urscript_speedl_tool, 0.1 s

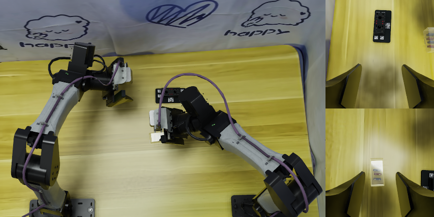R -4 1240 247, -81 58 -4, -7 -4 100, 51. L -102 1230 378, 86 50 6, 7 0 -100, 69. Camera 1338, 0 97 25, 100 0 0

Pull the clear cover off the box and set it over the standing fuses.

speedl(in_tool([-0.043, 0.025, -0.140, -0.50, -0.12, 0.44]), a=5) # right
rq_move(103) # right
speedl(in_tool([0.000, 0.000, 0.000, 0.00, 0.00, 0.00]), a=5) # left
rq_move(50) # left
